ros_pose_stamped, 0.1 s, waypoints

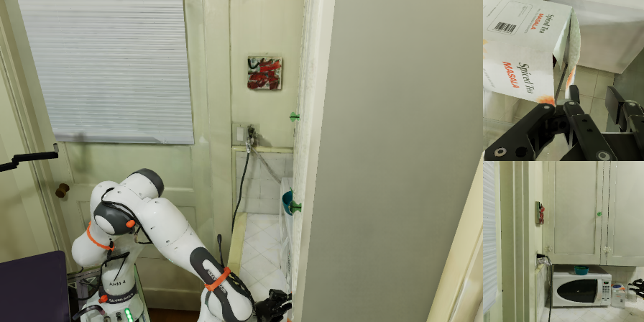R 512 -323 179, 95 24 -21, 17 19 97, 30. Camera -6 -1235 1396, 30 79 -54, 93 -36 0
pose: {position: {x: 0.5119, y: -0.3229, z: 0.1787}, orientation: {x: 0.435, y: 0.646, z: 0.467, w: 0.418}}
gripper: {position: 0.0298}

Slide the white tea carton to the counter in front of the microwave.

pose: {position: {x: 0.5101, y: -0.3159, z: 0.1696}, orientation: {x: 0.448, y: 0.637, z: 0.453, w: 0.435}}
